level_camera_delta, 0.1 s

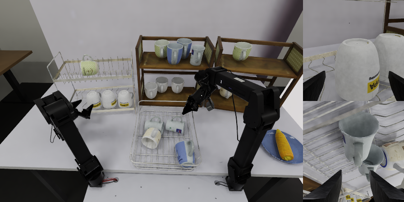R 164 570 596, -57 82 -9, -30 -31 -90, 38. L -371 601 688, 45 0 89, 89 1 -45, 88. Camera 704, 0 65 76, 100 0 0

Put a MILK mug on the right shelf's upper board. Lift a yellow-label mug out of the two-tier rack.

R499501499500500500501 L500500500500500500500
